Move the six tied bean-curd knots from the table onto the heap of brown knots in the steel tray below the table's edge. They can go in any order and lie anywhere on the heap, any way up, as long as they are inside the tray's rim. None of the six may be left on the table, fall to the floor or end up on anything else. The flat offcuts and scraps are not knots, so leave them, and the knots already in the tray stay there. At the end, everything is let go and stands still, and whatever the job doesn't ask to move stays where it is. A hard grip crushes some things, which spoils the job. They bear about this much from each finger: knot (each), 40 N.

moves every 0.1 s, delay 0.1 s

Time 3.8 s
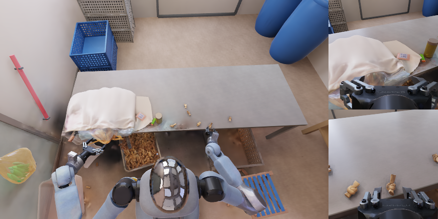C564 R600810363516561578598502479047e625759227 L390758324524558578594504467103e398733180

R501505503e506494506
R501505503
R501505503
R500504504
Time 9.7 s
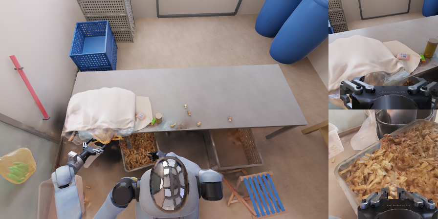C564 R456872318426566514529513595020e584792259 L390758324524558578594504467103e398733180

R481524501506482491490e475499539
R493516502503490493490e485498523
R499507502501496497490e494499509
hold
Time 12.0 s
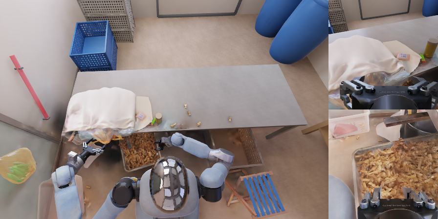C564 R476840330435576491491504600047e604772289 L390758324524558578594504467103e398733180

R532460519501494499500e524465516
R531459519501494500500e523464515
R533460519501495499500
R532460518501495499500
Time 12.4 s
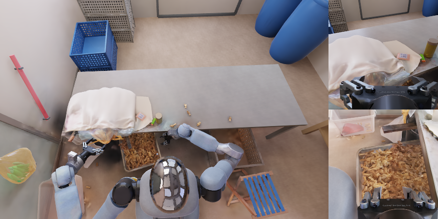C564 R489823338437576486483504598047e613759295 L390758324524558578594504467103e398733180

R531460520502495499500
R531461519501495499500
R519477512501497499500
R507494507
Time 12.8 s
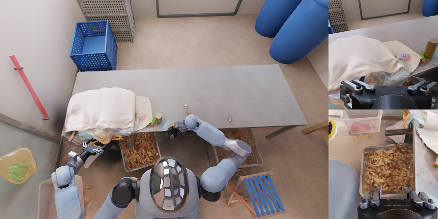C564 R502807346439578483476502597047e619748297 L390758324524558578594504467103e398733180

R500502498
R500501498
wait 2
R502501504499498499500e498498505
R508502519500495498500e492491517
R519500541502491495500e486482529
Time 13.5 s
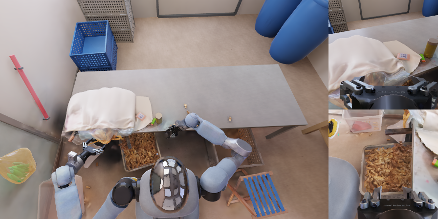C564 R502807347441578479471503596047e617745301 L390758324524558578594504467103e398733180

R532498554503489491500e482473537
R539492559504490489500e481468537
R540490553503493489500e483469530
R529490537502496492500e489478519
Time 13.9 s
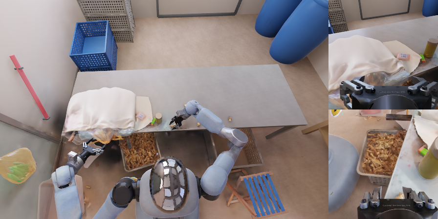C564 R513806365454585474457504590047e612737312 L390758324524558578594504467103e398733180

R514496518501499497500e495490507
R504500505
hold
hold
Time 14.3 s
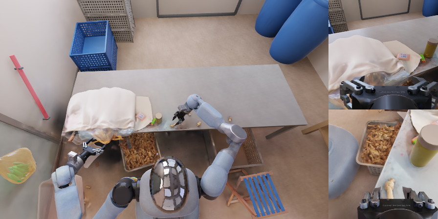C564 R518804371459588474455505589047e609733316 L390758324524558578594504467103e398733180

hold
R496513497e498505499
R487537490e494516499
R484545484e493520498
R491526487e495512499
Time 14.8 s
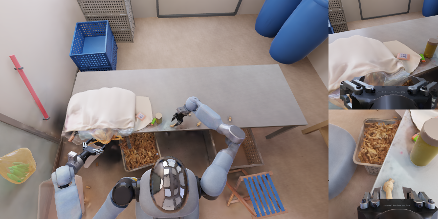C564 R516813370459588475456504589047e608735316 L390758324524558578594504467103e398733180

R498505497
hold
hold
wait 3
R499499500500500500460
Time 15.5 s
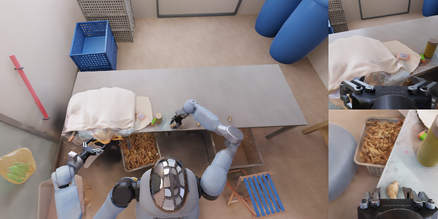C564 R514817368459587474455505589047e607737315 L390758324524558578594504467103e398733180

R499499499500500500460
R500483494500500500464
R500468489500500500483
R500463476504496502483e523476488
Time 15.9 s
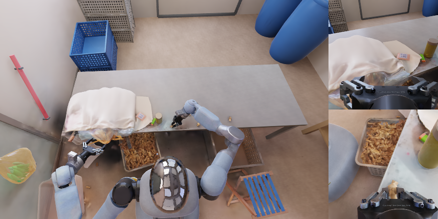C564 R515811366459587474456505589018e611735313 L390758324524558578594504467103e398733180

R499469462507493504483e531477479
R501473453507491504490
R499473451507491504490
R498471453508491504490
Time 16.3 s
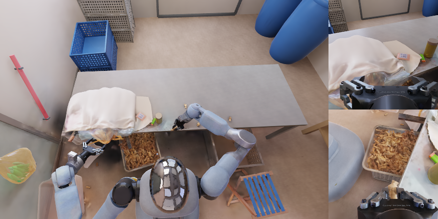C564 R515800352456587478448495585018e620728306 L390758324524558578594504467103e398733180

R498471453508491504490
R498482471504495503490
R498494490
hold
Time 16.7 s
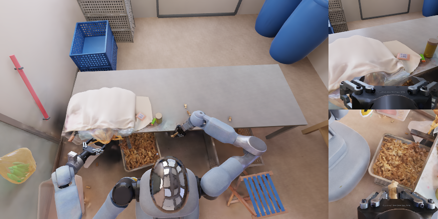C564 R515791338454587482441486580018e628725297 L390758324524558578594504467103e398733180

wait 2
R496502499499500501490e499501502
R486509497497500503490e495504506
R473519494494501506490e490508513
R461528490490503509490e484512519
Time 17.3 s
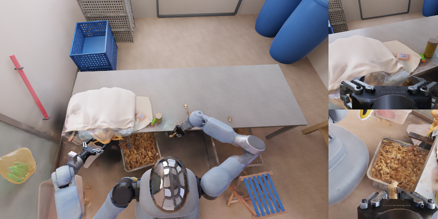C564 R511793337451584480442485580018e626726300 L390758324524558578594504467103e398733180

R452537488488504510490e478515523
R447545487486506510490e472519527
R446553486485509509490e468521527
R449562486485512506490e464523526
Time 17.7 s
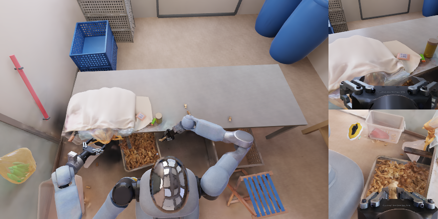C564 R489807333436571471451491587018e616732309 L390758324524558578594504467103e398733180

R453569486486514503490e459525525
R458575488488515500490e456525523
R467581490491516498490e453525520
R477583493494516495490e453523516
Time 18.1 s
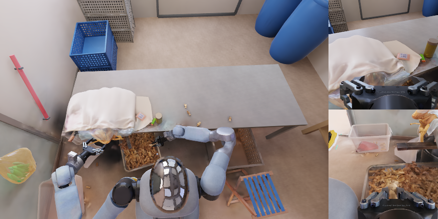C564 R468834329425561474471505596018e599742319 L390758324524558578594504467103e398733180

R488582496497515492490e454522512
R494575501500514492490e456520509
R501567504502513492490e459517505
R505557506504511491490e464514503
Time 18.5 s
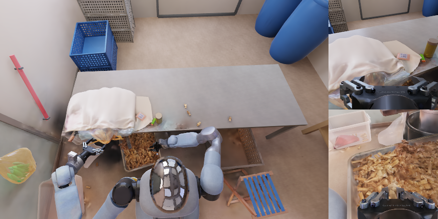C564 R461867329427568492497509600018e579751324 L390758324524558578594504467103e398733180

R506544508505509493490e470511501
R505530506504506495490e478508500
R506519503502503496490e488505500
R502508501e495502500
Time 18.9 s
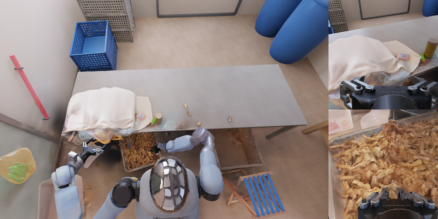C564 R463879332432573502507504600018e569755324 L390758324524558578594504467103e398733180

R501503500
R501502499
R501501498
R501501498
R501501498
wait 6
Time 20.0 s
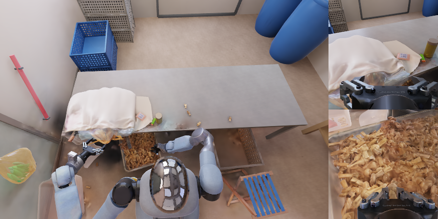C564 R463881332432574503508504600018e568755324 L390758324524558578594504467103e398733180

R500499500500500500532
R500497500500500500532
R505484501500500500527
R510471502500500500509e527484503
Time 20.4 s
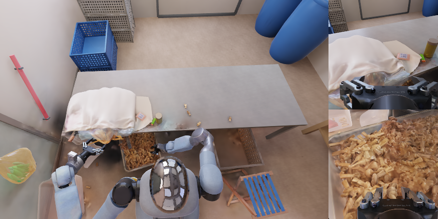C564 R463880331433574502508504600044e570754324 L390758324524558578594504467103e398733180

R517459505501507501500e540481500
R520452505500514502500
R523450501499514502500
R524449504500514502500
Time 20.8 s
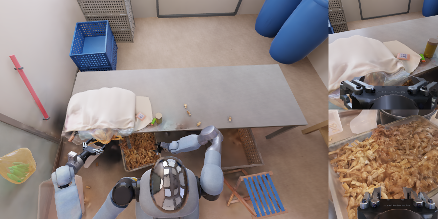C564 R474862335434574514524503597048e586745324 L390758324524558578594504467103e398733180

R526450506500515501500
R525450505500515501500
R525449506501514502500
R526449506501514502500
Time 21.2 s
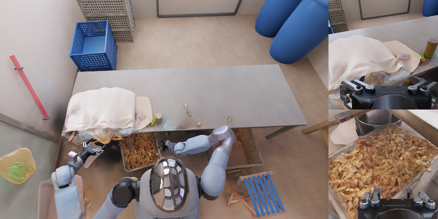C564 R487843338439573529546503589048e602736319 L390758324524558578594504467103e398733180

R527450507500515501500
R526450507500515501500
R526449508501515502500
R526450508501514502500
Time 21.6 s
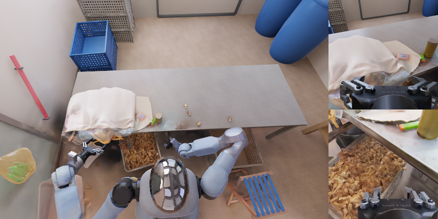C564 R501824342447573543565503576048e615727312 L390758324524558578594504467103e398733180

R526450508501514501500
R526450509501515501500
R512469504501508502500
R501488501
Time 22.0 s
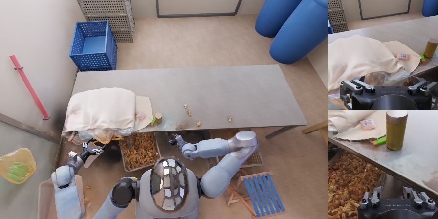C564 R511809345455573552578503563048e623721306 L390758324524558578594504467103e398733180

R499498501
hold
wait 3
R502499509501502500500e500502500
R508498531503506500500e500506498
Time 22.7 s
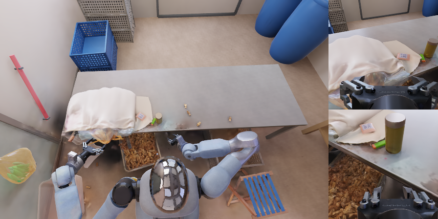C564 R511807346455572553578503562048e624722304 L390758324524558578594504467103e398733180

R518497558505511501500e502512495
R532495580507516501500e503516492
R547492591507521501500e504519489
R560490592506523502500e504520488
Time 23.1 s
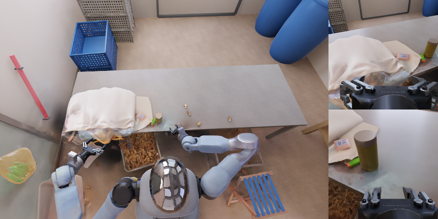C564 R519805370464567565588501548048e624726302 L390758324524558578594504467103e398733180

R569490586505523502500e504519487
R572492571503522502500e503516488
R562494551502518502500e502512490
R542497530501511501500e502508494
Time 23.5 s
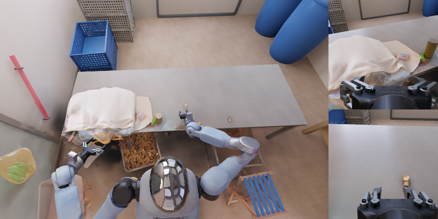C564 R544800401483561577598502520048e626733298 L390758324524558578594504467103e398733180

R519501511500504500500e501503497
R505502502
R502502500
R502502500
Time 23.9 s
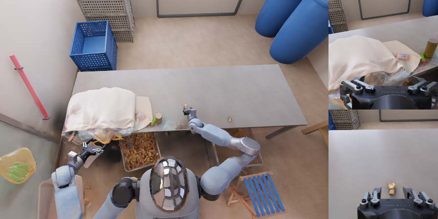C564 R551799407488560579599503513048e626734297 L390758324524558578594504467103e398733180

R501502499
R501502499
R501502499
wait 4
R501505505e497502503
R500517517e491508509
R498530528e483514516
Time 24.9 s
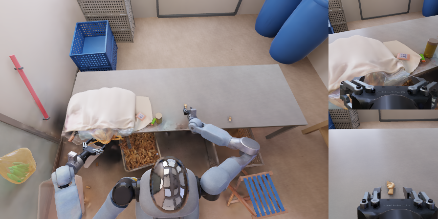C564 R551801408488561579599502514048e625735298 L390758324524558578594504467103e398733180

R500537533e479516519
R503535530e480515516
R504524520e486511510
R503511509e494505504
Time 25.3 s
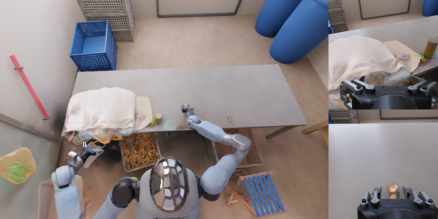C564 R550815420488561578599502514048e618741304 L390758324524558578594504467103e398733180

R500502503
R498499501
R498499501
R498499501
hold
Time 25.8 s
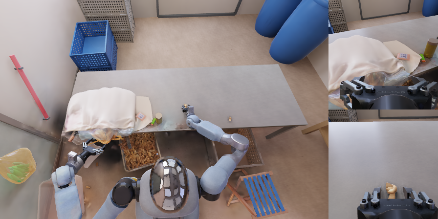C564 R551816421488561578599502513048e617742305 L390758324524558578594504467103e398733180

hold
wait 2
R500499500500500500460
R500499500500500500460
R498481495500500500463
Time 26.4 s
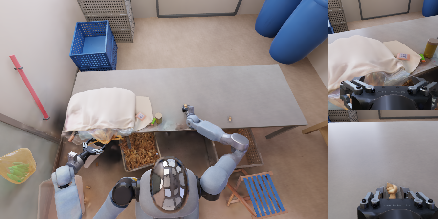C564 R550816421488561578599503513029e617741304 L390758324524558578594504467103e398733180

R496463490500500500480
R489451480503496502480
R483453468505492504480
R482457462505491504490
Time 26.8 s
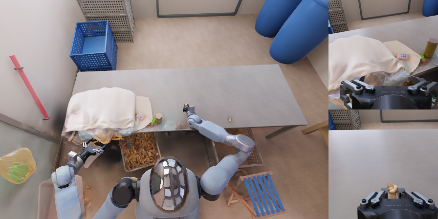C564 R549803415485559579599504516021e622736300 L390758324524558578594504467103e398733180

R480455462506491505490
R480454462506491505490
R481456462505492504490
R487472478503495503490
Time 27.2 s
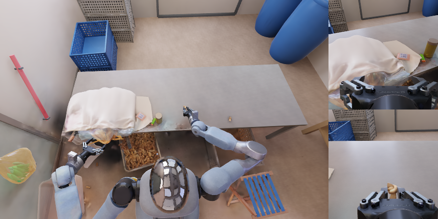C564 R543786400472552581596508528021e631730290 L390758324524558578594504467103e398733180

R494489492
R500498499
hold
hold
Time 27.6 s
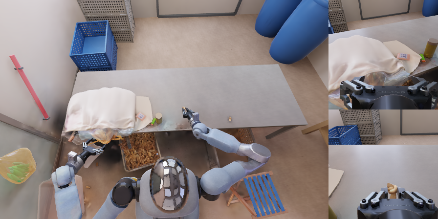C564 R541781396469550581595509531021e633729287 L390758324524558578594504467103e398733180

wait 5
R456528470495490501490e493513509
R363576388484467506490e475543524
R385566399485472506490e479537519
R375553355482468510490e471547515
R419527404490479507490e479533509
